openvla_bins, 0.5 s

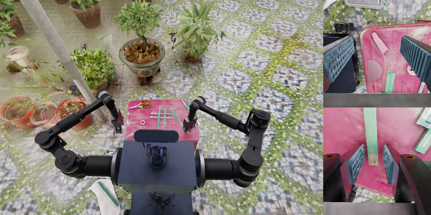R 216 190 1419, 2 54 84, 88 -41 24, 27. L -301 160 1305, 2 55 84, 2 -84 55, 64. Camera 1317, -2 -55 -84

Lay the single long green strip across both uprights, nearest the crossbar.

127 128 130 128 132 130 86 128 128 128 128 128 128 199
